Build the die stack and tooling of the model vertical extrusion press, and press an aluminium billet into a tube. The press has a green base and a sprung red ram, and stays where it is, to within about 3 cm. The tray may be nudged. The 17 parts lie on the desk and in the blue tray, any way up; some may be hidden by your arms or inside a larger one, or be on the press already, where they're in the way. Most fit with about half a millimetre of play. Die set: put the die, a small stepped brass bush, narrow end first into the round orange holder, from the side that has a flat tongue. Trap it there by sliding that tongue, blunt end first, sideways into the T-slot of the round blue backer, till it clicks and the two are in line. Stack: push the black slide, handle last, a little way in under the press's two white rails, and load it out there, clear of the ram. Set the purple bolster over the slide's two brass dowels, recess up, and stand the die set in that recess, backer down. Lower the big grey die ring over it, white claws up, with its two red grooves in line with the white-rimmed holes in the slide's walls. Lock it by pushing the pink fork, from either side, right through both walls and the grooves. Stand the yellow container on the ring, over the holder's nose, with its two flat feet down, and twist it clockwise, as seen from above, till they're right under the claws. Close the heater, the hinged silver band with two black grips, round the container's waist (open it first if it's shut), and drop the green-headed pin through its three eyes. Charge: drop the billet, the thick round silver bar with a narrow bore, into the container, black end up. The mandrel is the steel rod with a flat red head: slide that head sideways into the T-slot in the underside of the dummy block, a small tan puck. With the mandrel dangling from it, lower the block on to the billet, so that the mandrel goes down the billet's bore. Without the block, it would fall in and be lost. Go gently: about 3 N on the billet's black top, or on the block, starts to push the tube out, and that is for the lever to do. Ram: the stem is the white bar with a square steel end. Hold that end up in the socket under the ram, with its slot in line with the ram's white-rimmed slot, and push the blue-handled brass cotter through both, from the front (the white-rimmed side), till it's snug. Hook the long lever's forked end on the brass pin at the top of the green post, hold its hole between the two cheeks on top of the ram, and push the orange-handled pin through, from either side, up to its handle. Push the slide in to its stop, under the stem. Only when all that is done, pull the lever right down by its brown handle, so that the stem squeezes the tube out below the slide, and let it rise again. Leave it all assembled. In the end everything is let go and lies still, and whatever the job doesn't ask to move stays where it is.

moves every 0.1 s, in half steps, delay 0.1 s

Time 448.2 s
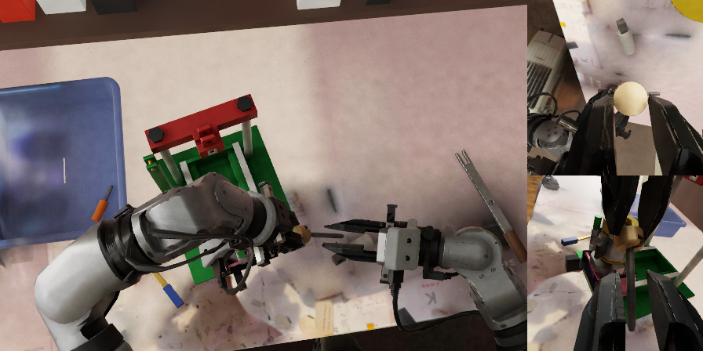C574 R528686284403522513507474596018e591683235 L518687284552585502474514595023e457650264

R518474495 L490494501486474495490
R510486499 L490496499484474495490
L488492501485470493490
L490492499484470495490
L490490499484470495490
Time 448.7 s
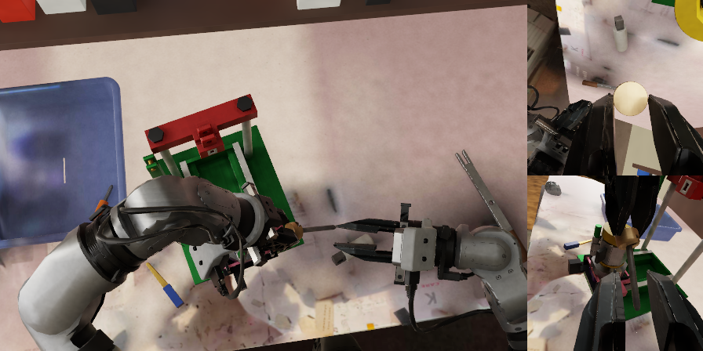C574 R531683284403521513507473596018e592680234 L515686285554584506455523587023e455647262

R502504500 L492490499483470493490
L490492501483470493490
L492492499483470493490
L492492499482470495490
L492494499482470495490
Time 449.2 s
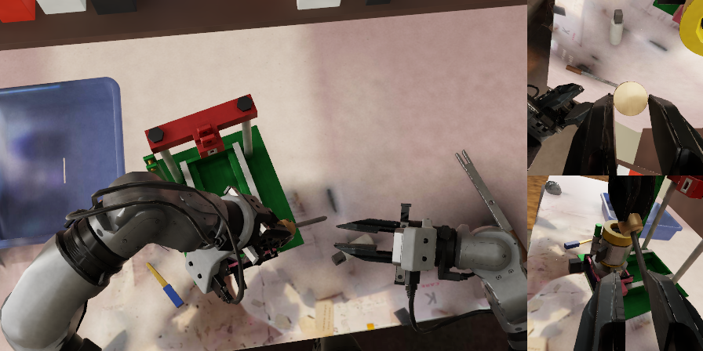C574 R531683284403522513507474596018e592680234 L513683285555583510439532572023e452645258

L492496497480470496490
L492496497480470496490
L494494496480470496490
L494496498480470494490
L494496498480470494490
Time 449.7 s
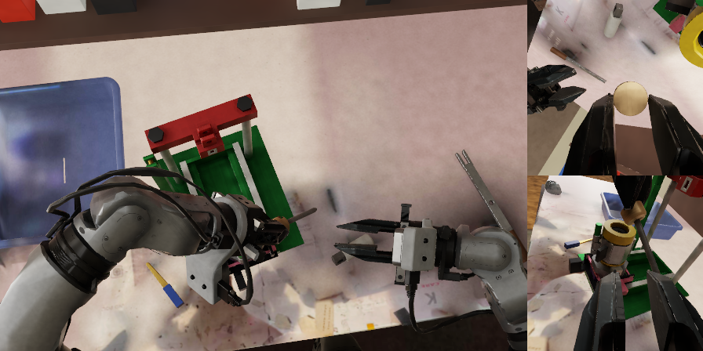C574 R531683284403522513507474596018e592680234 L511681285554583513426540554023e450642255

L494498498480470496490
L494496498480470496490
L494498498478470496490
L494496498478470496490
L494498498478470496490
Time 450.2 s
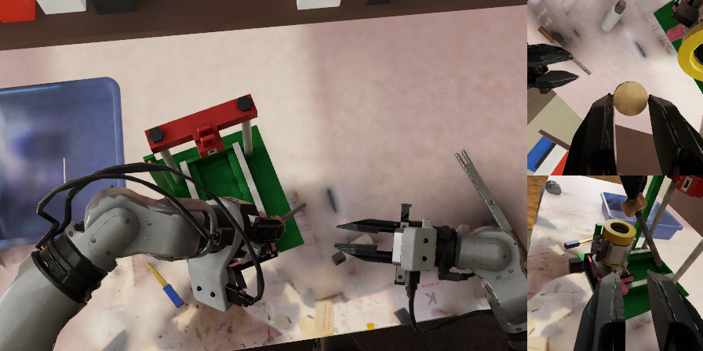C574 R531683284403522513507474596018e593680234 L510680285552584515417546533023e448640252

L494496498478468496490
L492498497478468498490
L494496498478470498490
L494498498478470496490
L494498500480470496490e492504495
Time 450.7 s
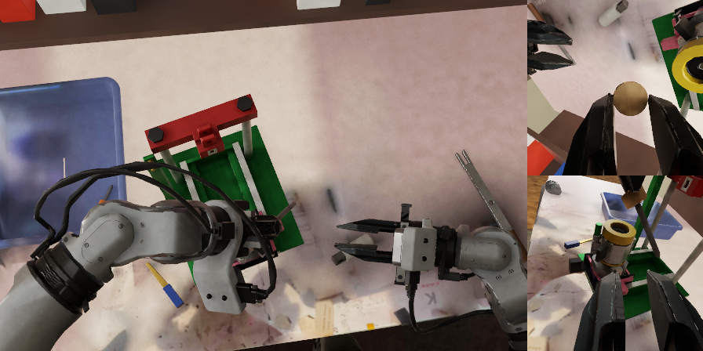C574 R531683284403522513507474596018e593680234 L509678285549586515413549509023e448639250

L492498499480468496490
L496494498480470496490
L496494498480470496490
L494494498478470496490
L492498499478470498490
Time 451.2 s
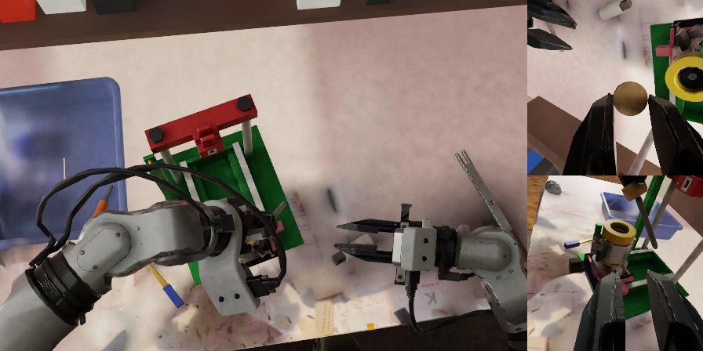C574 R531683284403522513507474596018e593680234 L508677285547587515414549487023e447638248

L492498499478470498490
L492498499478470498490
L494498498478470496490
L494500500478470496490
L492500499476470496490
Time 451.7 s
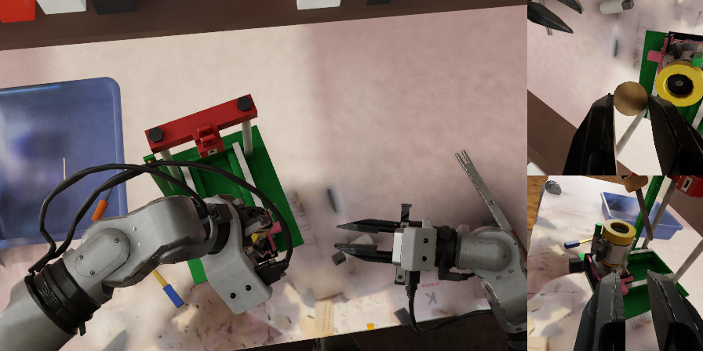C574 R531683284403522513507474596018e593680234 L507675284545588513420547461023e447636247

L492498499476470498490
L492498499478470498490
L492498501478468498490e502502504
L492498501478468498490e500504506
L496496500480470496490
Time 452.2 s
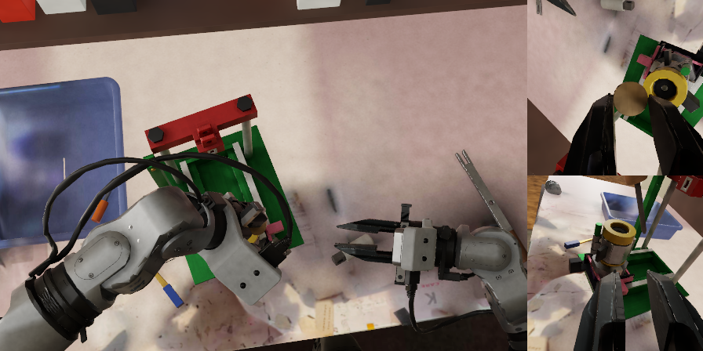C574 R531683284403522513507474596018e593680234 L505674285543589510432540438023e448635246

L496494500480472496490
L496496500480472496490
L496494500480472496490
L494492504480470496490
L492494503478470496490
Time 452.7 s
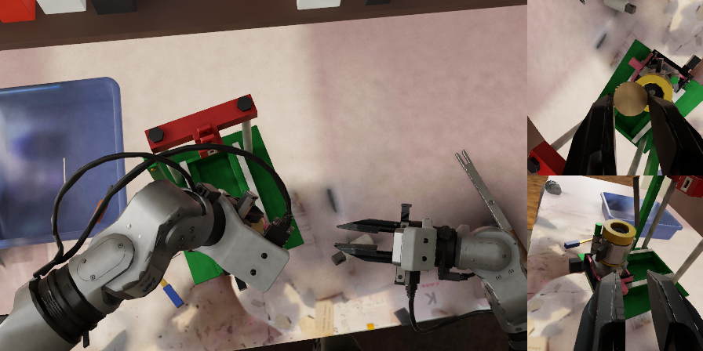C574 R531683284403522513507474596018e593680234 L505672284543590508447533422023e449634247

L492496505478468496490
L490496505478468496490
L490496505480468496490
L490494505480468496490
L492494505480470496490
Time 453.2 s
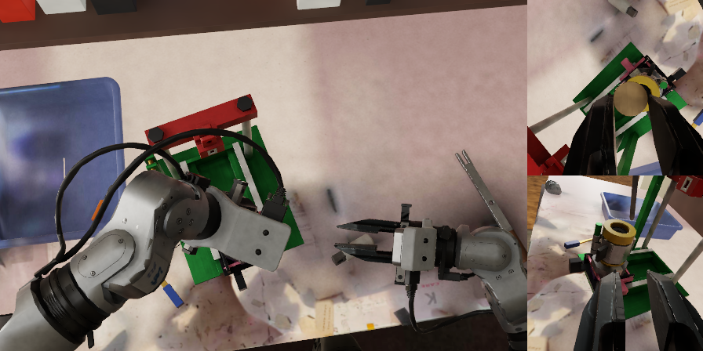C574 R531683284403522513507474596018e593680234 L503670285544590505465522409023e451632247

L492494505480470496490
L489494507480468494490
L489494507480468494490
L489494507480468494490
L489494507482468495490
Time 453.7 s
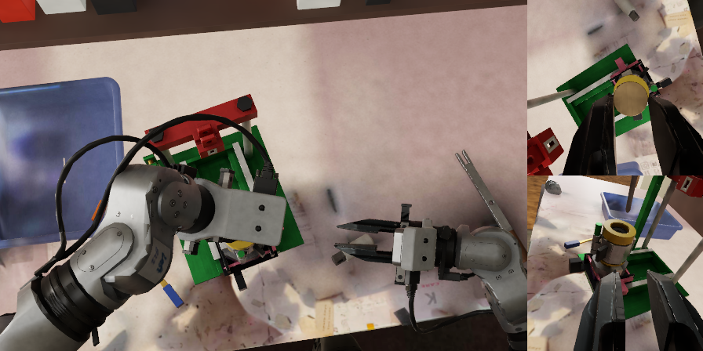C574 R531683284403522513507474596018e593680234 L502668285546589503485511402023e452631247

L489492507482468495490
L489494507482468495490
L489496507480468494490e505502510
L487500507482468495490e503504510
L489500507484470495490
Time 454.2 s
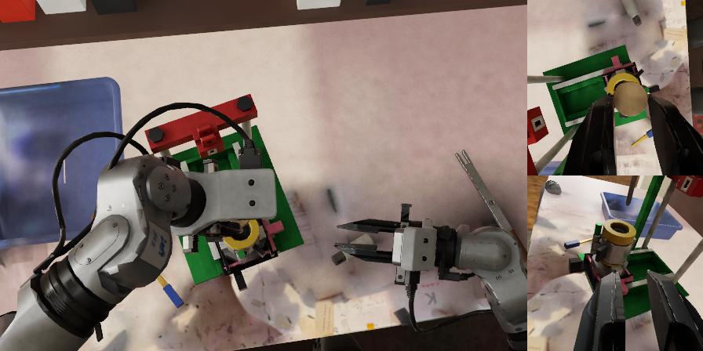C574 R531683284403522513507474596018e593680234 L501666286549587502507499400023e454630247

L492508505488476497490
L494520506488480497490
L496528506492488497490
L498530504496494500490
L498520502
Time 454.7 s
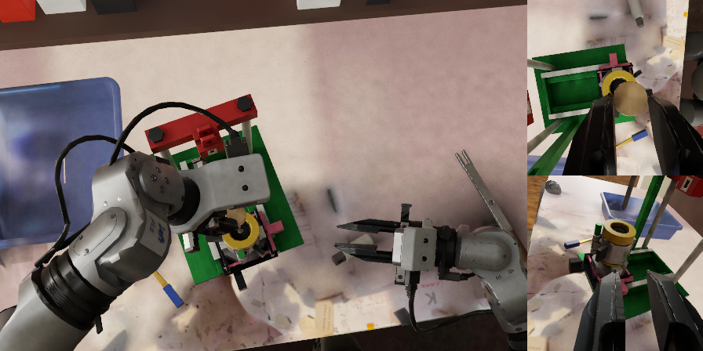C574 R531683284403522513507474596018e593680234 L500669287550587503518493402023e454631248

L498510500
L498506502
L498506502
L498504502
L498504502
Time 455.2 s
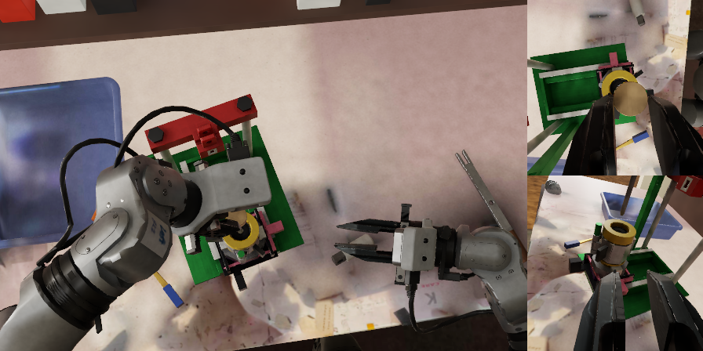C574 R531683284403522513507474596018e593680234 L500670287550587503518493402023e453632249

L496504502
L496504502
L496504502
L498504502
L498504502
L498504502
L498504502
L498508502
L498510502
L500510500
L500510498
L502510498
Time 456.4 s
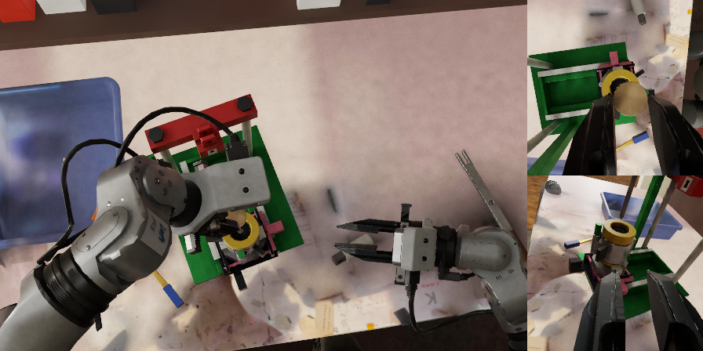C574 R531683284403522513507474596018e593680234 L500672287550587503519493402023e453632249

L502508500
L502506500
L502506500
L502508498498500498490
L502508498
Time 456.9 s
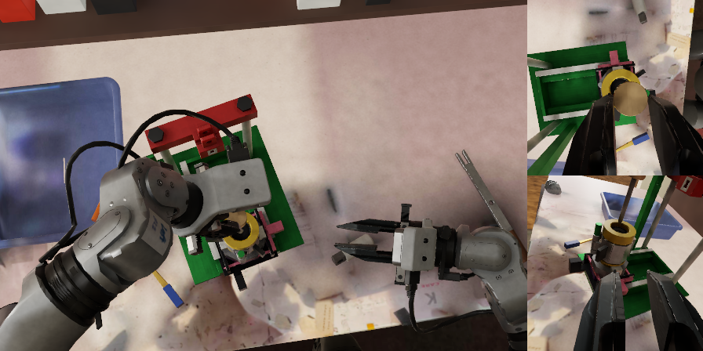C574 R531683284403522513507474596018e593680234 L500674287550587503519492402023e452633249

L502506498
L504504500
hold
hold
hold
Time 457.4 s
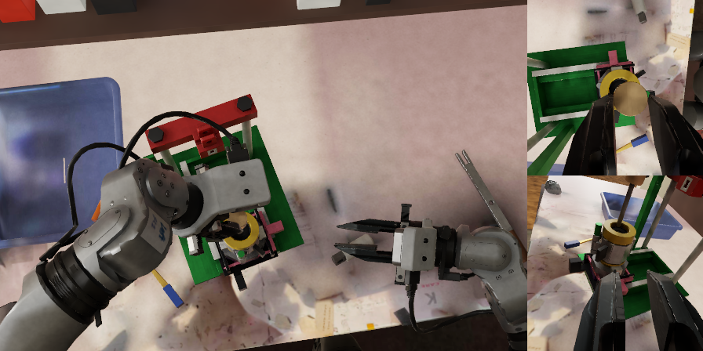C574 R531683284403522513507474596018e593680234 L500675287550586503520491402023e452633250

hold
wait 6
L500504500
L500506500
L500506498
L500506500
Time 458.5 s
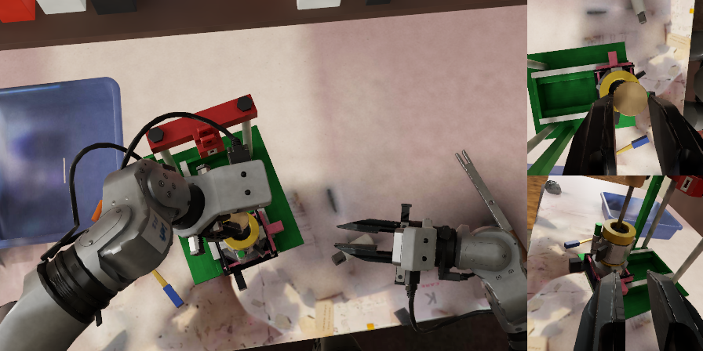C574 R531683284403522513507474596018e593680234 L500676287550586502519491402023e452634250

L500506500
L500506500
L500506500
L498506500502502500490
L498506500
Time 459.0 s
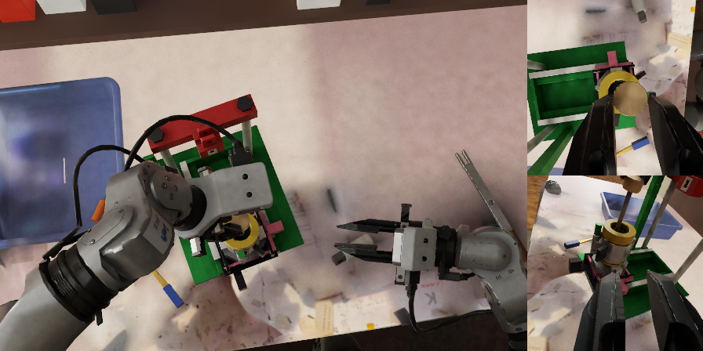C574 R531683284403522513507474596018e593680234 L501677287550586502519492402023e452634250

L498508500
L498506500
L496506500
L496504500
L496504500
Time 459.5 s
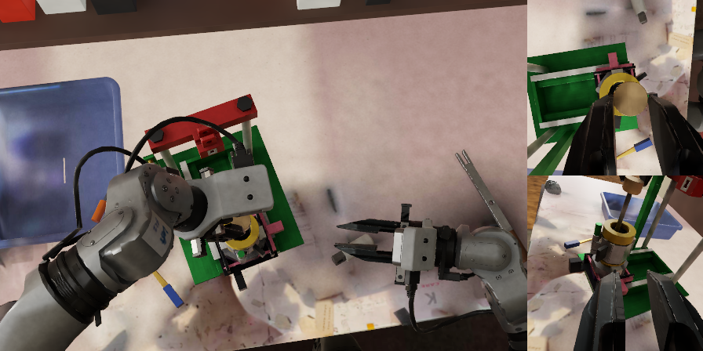C574 R531683284403522513507474596018e593680234 L501678287551586503518493402023e451634250

L496504500
L496504500
L496504500
L496504500
L498504500
L498504500
hold
L498498502
L498494502
L498490504
L498488506
L499484508
L499482508506500500490
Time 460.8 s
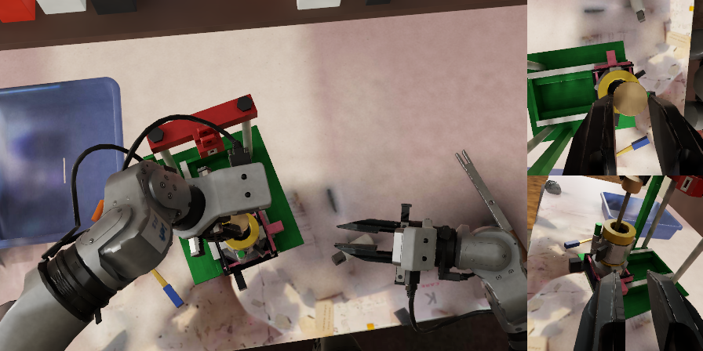C574 R531683284403522513507474596018e593680234 L500677287551586501518491402023e452634250

L501486508
L502490506
L502492504
L502492504
L502492504
L502492504
L502492504
L502492504
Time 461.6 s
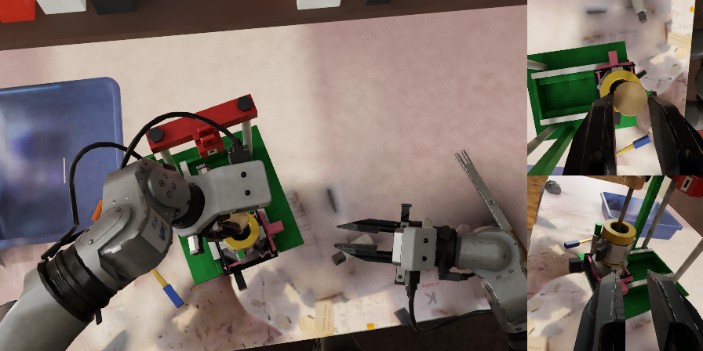C574 R531683284403522513507474596018e593680234 L500676287550586502518492402023e452634250

L500494504
L500496502
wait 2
L500500500
L500502500
L500504500
L500508500
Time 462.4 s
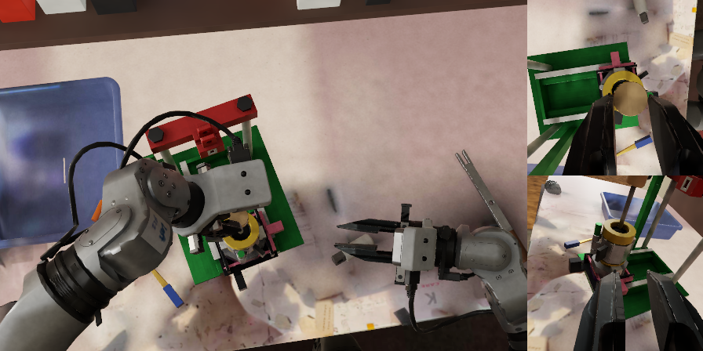C574 R531683284403522513507474596018e593680234 L500675288550587504518493402023e452634250

L500510498
L500510498
L502508498
L502508498
L500510496
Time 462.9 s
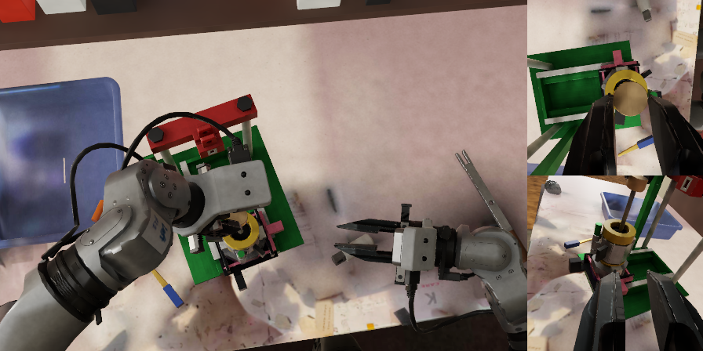C574 R531683284403522513507474596018e593680234 L500677288549587504519494402023e452634250

L502510496
L502510496
L502510496
L500512494
L500516494
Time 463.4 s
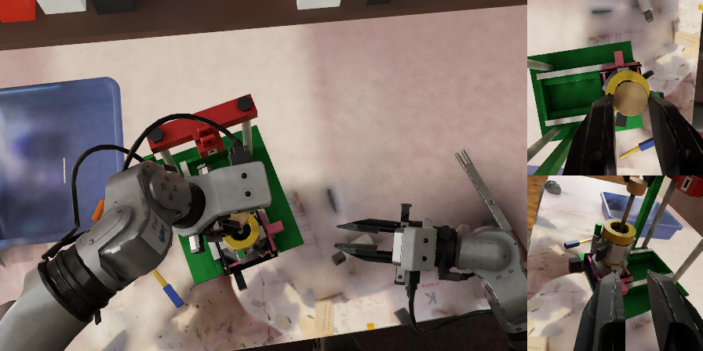C574 R531683284403522513507474596018e593680234 L500678288550586505518495402023e451635250

L500518494
L500520494
L500520494
L500522494
L500524494
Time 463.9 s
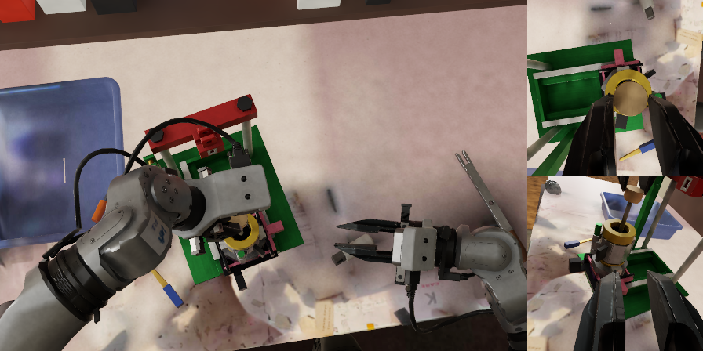C574 R531683284403522513507474596018e593680234 L500680288550587505518495402023e451636250

L498524494
L500524494
L500524494
L500520494
L498518494
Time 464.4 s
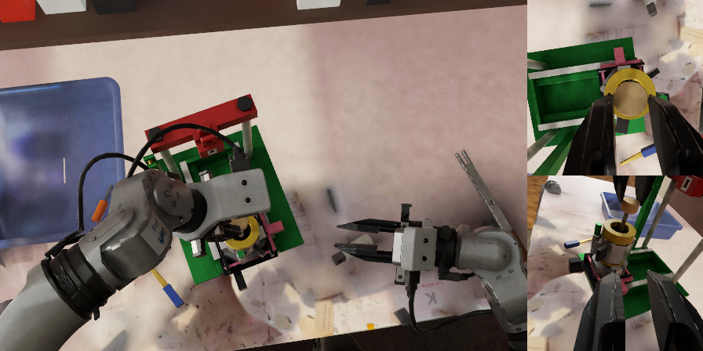C574 R531683284403522513507474596018e593680234 L500684288550586505518495402023e450637251

L498518494
L498518494
L499518492
L498518494
L498520494
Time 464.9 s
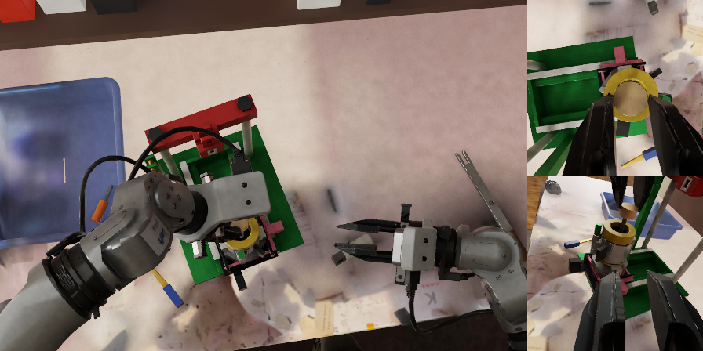C574 R531683284403522513507474596018e593680234 L500686288550586505518495402023e449638251

L498520494
L499518492
L499516492
L498516494
L498518494
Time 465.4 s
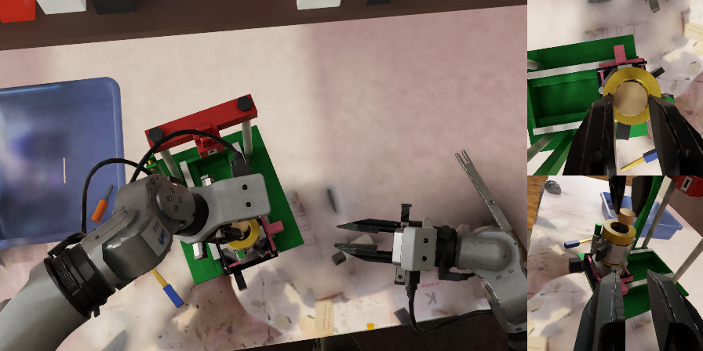C574 R531683284403522513507474596018e593680234 L500688288550586505518495402023e449639252

L498516494
L499516492
L499516492
L499516492
L499514492
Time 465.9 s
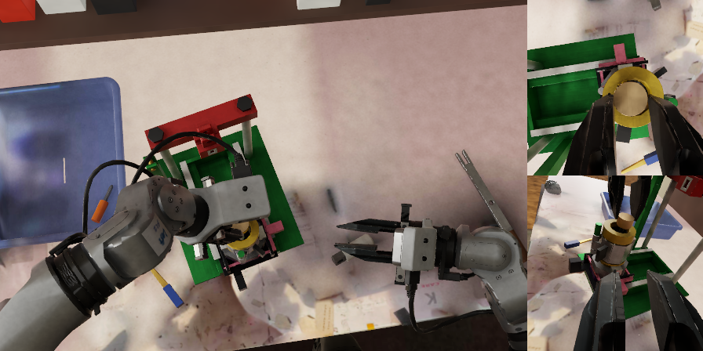C574 R531683284403522513507474596018e593680234 L500690288550586505518495402023e449640252

L498512494
L499510492
L499510492
L498510494
L498510494
L499510492
L499510492
L499510492
L497510492
L497510492
